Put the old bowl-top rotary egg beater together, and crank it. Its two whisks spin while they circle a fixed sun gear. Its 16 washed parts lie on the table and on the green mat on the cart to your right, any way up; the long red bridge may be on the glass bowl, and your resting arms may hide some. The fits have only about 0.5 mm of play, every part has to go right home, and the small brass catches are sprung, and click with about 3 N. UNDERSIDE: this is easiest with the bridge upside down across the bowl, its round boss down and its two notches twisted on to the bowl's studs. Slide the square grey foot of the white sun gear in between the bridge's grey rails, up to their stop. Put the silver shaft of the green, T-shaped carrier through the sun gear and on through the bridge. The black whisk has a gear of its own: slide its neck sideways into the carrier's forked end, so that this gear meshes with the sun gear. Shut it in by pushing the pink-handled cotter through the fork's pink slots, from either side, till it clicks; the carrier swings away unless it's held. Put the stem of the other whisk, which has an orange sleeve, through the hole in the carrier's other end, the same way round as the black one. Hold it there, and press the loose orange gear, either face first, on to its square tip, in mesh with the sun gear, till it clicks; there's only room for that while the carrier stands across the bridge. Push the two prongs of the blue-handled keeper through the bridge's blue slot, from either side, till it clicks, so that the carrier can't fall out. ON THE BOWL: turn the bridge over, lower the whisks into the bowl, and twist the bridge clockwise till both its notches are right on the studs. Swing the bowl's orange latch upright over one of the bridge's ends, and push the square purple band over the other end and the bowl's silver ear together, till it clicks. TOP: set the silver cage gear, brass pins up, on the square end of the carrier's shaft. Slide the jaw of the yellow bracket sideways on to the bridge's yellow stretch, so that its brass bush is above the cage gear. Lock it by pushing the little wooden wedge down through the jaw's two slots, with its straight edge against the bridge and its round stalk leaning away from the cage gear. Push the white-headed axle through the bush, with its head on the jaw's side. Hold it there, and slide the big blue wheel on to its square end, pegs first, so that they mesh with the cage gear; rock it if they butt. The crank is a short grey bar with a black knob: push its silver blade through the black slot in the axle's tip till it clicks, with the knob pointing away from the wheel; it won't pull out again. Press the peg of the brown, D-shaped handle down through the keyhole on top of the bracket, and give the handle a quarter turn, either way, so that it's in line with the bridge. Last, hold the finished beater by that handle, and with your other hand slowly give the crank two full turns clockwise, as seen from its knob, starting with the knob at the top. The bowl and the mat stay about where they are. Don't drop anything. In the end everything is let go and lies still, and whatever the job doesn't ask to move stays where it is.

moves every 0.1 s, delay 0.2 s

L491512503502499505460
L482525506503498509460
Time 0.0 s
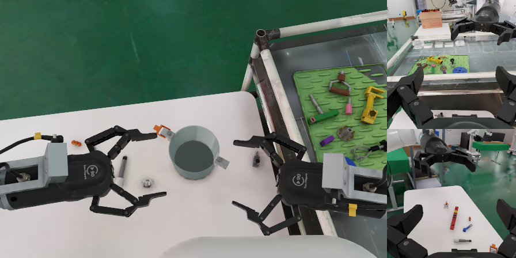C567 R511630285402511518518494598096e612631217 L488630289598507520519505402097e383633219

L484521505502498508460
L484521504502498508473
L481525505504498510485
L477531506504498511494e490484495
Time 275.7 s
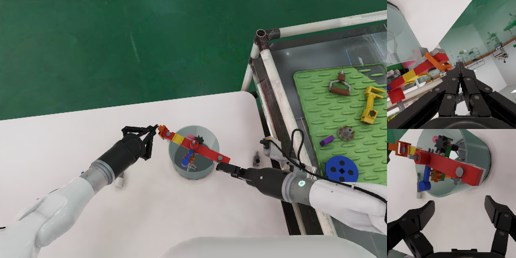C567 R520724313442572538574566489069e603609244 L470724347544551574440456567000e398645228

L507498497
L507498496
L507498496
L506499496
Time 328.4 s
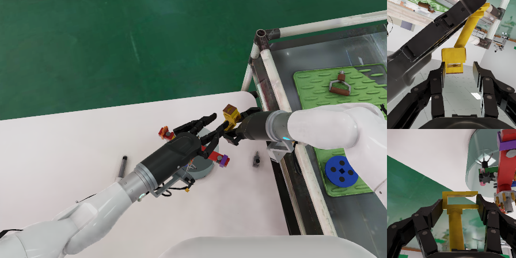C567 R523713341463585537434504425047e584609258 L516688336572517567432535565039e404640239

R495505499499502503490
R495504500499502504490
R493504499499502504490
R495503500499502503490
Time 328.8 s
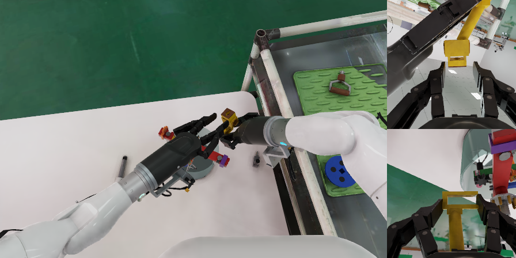C567 R521716339461584537432500427047e585613256 L516688336572517567432535565039e404640239

R496500501
R498498502
R497498501
R497498501
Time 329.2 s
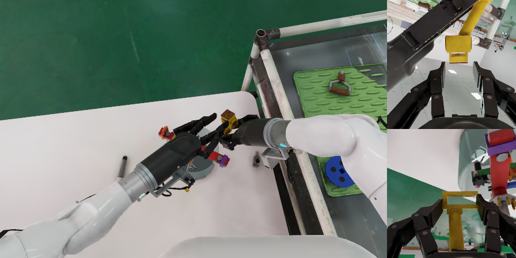C567 R520718339460584536430498428047e585614256 L516688336572517567432535565039e404640239

R497499501
R497499500
R498499500
hold
hold
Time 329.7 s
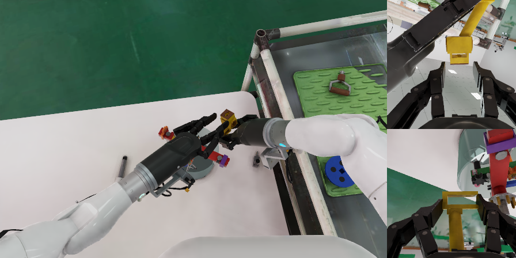C567 R520717339459584536430497428047e585614256 L516688336572517567432535565039e404640239

hold
L501502502500500498500
L503503503499499497500
L508503504
L510500505
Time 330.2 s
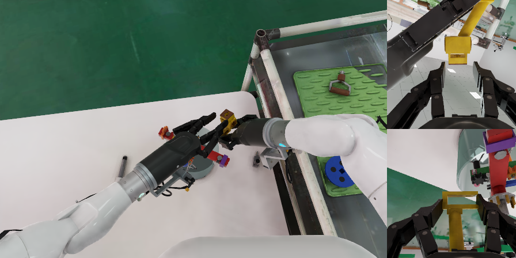C567 R520717339459584536430497428047e585614256 L516689337572517567432536564039e405640240

L508500507
L505498504
L506497504
L507498505
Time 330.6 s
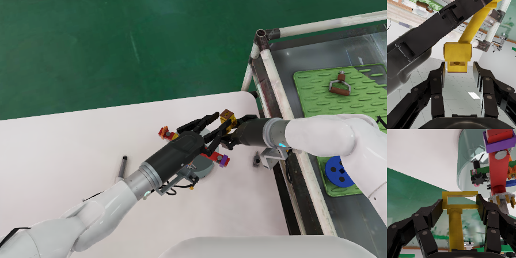C567 R520717339459584537430497428047e585614256 L519690339572517567432537563039e408642241

L508498506
L507498506
L505498504
L503498501
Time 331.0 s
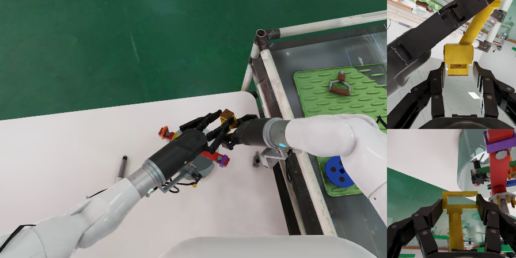C567 R520717339459584537430497428047e585614256 L520690341572516568432538563039e410642242

L502498500501500500461
L502499500501500500461
L501499501500500500466
L501499501500500500466
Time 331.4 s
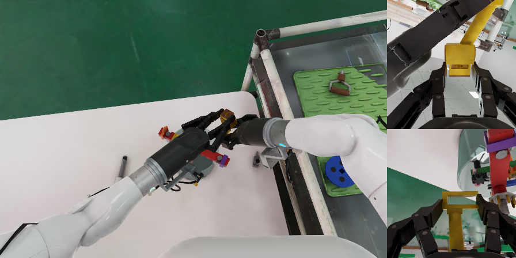C567 R520717340459584537430497428047e585614256 L521690341572516568432537564035e411642243

L500500500500500500466
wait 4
L500500500500500500514
L500500500500500500505
hold
hold
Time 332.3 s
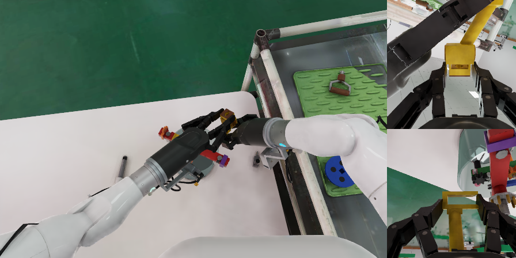C567 R519717339459584537430497428047e585614256 L521690341572516568432537564041e411642243

hold
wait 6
L496498497
L493497494
L491498494500501501500
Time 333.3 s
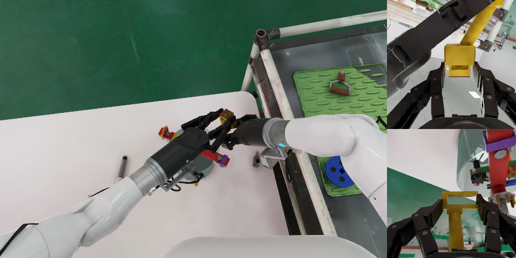C567 R519717339459584537430497428047e585614256 L521690341572516567432537564039e411642242

L493501496
L494501496
L495499496
L493499496
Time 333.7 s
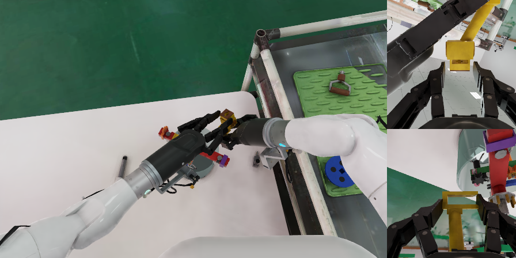C567 R519717339459584537430497428047e585614256 L519689339573516567433537564039e408641241

L492499496
L493501496500500501500
L495503497
L498503498
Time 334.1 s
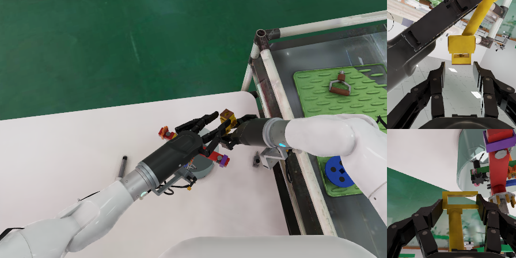C567 R519717339459584537430497428047e585614256 L517687337573516567433536565039e405640241

L499502499
L499502500
L498503500
L498503500
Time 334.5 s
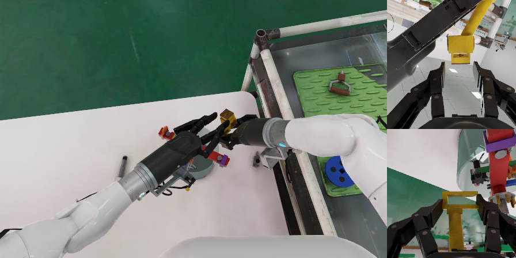C567 R519717339459584537430497428047e585614256 L517687337573516566433535565039e405640240

L499502499
hold
hold
hold
hold
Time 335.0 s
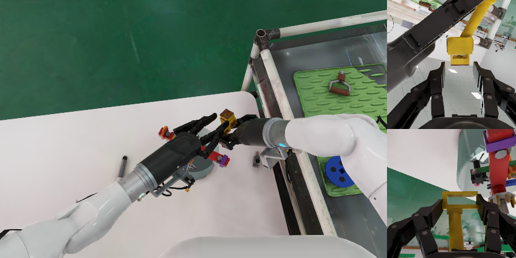C567 R519717339459584537430497428047e585614256 L517688336573517567433535565039e404640240

R498499499500501501490 L495499497
R497498498499501503490 L492498493499499501500
R498499498 L492499494
R502501499 L499500499
R501502498 L503502504
R500501498 L506501505
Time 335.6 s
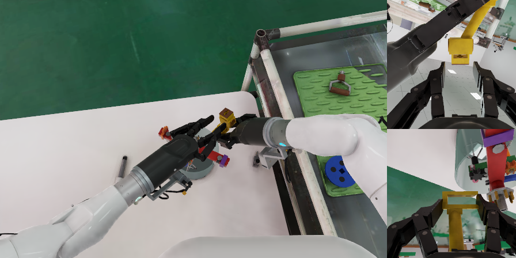C567 R518716339457583537430496429047e585614256 L514687335572518567432535564039e402640238

R500501498 L507500505
L507499505
L507499505
L505498502
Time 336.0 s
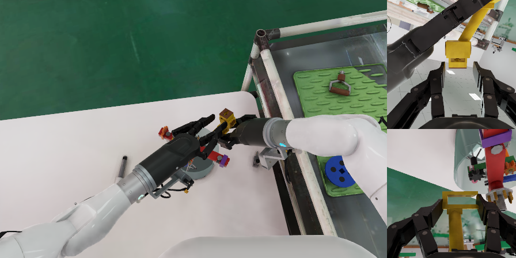C567 R518716339457583536430495429047e585615256 L516689337572518567432536563039e404640239

L503498501
L501498501
L502497501
L502497501
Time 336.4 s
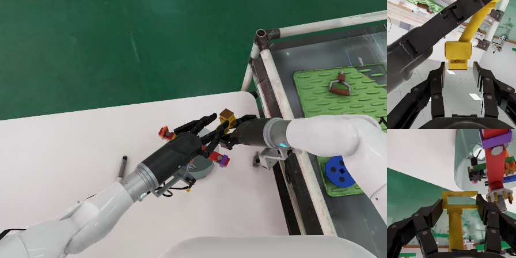C567 R519716339457583536430495429047e585615256 L517689337572518567432536564039e405641239

L501497501
L501498501
hold
hold
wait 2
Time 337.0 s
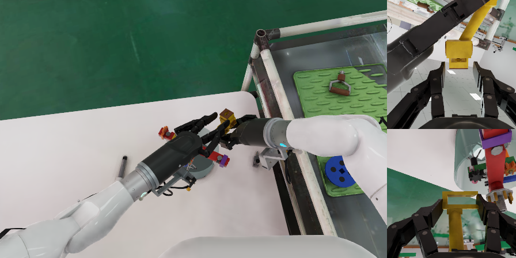C567 R519716339457583536430495429047e585615256 L517688337572518567432535564039e405640240

L504501504
L508501507
L510500507
L506500504
L504501503501500499500
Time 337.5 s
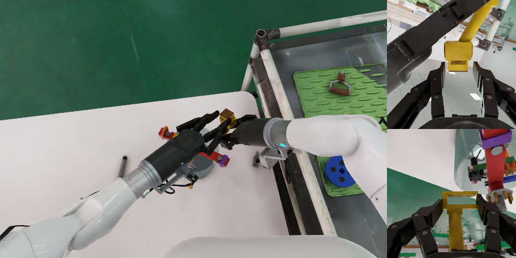C567 R519716339457583536430495429047e585615256 L519689339572518567432535564039e407641241

L504501504
L506501504
L507501504
L506500505
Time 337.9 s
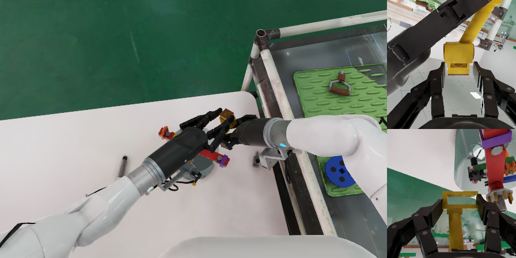C567 R519716339457583536430495429047e585615256 L521689341572517567432536564039e410641243

L504499502
hold
L500500500500500500460
L499500501500500500460
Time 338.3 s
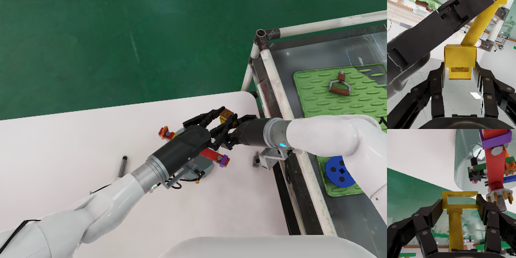C567 R519716339457583536430495429047e585615256 L523689342572517567432535564039e412641244

L499500501500500500466
L500500500500500500466
L500500500500500500466
hold
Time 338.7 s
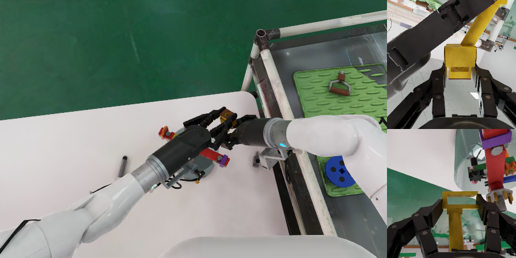C567 R519716339457583536430495429047e585615256 L523689342572517567432536564035e412641244

hold
hold
hold
L500500500500500500514
L500500500500500500505
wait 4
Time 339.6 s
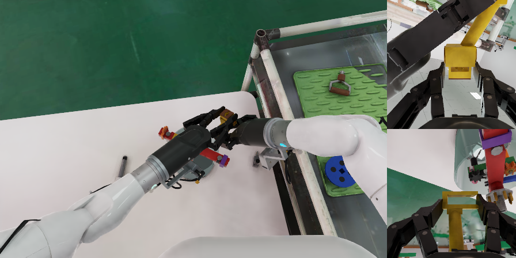C567 R519716339457583536430495429047e585615256 L523689342572517567432536564040e411641244

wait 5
L495499496
L492498493
L490499493
L493503495
L495504495
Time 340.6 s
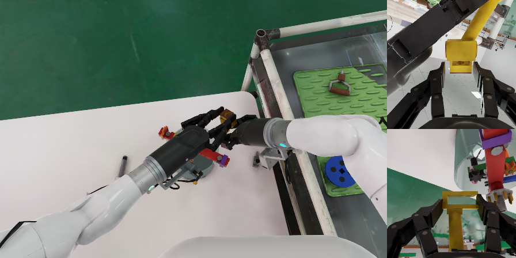C567 R519716339457583536430495429047e585615256 L521688341572516567432535565039e410641243

L495503494
L494503493
L493503494
L493502494
